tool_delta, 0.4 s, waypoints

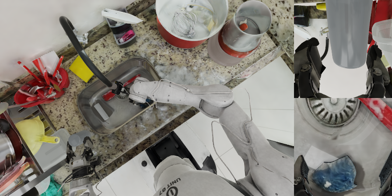R -80 901 85, -22 97 5, 32 3 95, 115. L -299 663 -148, -23 35 91, -97 -1 -25, 70. Camera 937, 0 100 6, 100 0 0

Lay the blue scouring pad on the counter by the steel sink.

R468496490498486532501 L484498491501495500505
